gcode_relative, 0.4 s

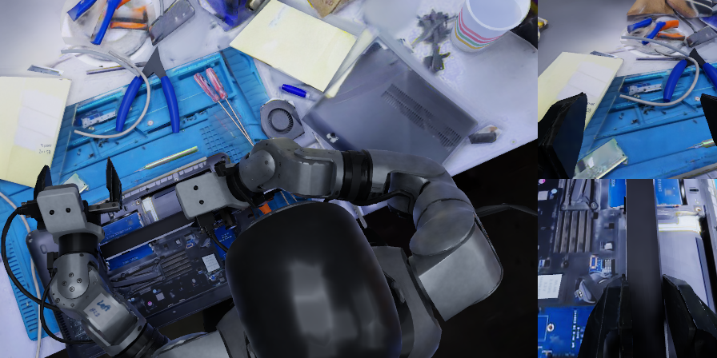R 188 98 36, -3 73 -68, 100 1 -3, 22. L 296 217 96, 92 -24 -32, -25 -97 1, 80. Camera 51 39 1032, 14 -6 -99, -38 -92 0

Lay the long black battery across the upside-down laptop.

T1 G91 G1 X0.2 Y0.8 Z-3.8 A0.1 B0.1 C0.1 S0.0
